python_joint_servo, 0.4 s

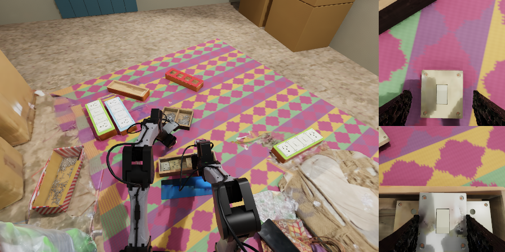R joints 12 99 52 -2 1 2, 425 -63 67, 65 11 -75, 17 -99 0, 51. L joints 1 138 115 -46 18 39, 549 103 46, 34 -30 -89, -67 -74 -1, 69. Camera -59 -20 881, 65 1 -76, 3 -100 0
right.servo_j([0.216, 1.734, 0.912, -0.029, 0.019, 0.029])
right.gripper.move(0.051)
left.servo_j([0.009, 2.403, 2.001, -0.796, 0.310, 0.681])
left.gripper.move(0.069)

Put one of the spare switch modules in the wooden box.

right.servo_j([0.216, 1.779, 0.911, -0.031, 0.016, 0.021])
right.gripper.move(0.047)
left.servo_j([0.010, 2.437, 2.010, -0.802, 0.303, 0.685])
left.gripper.move(0.070)
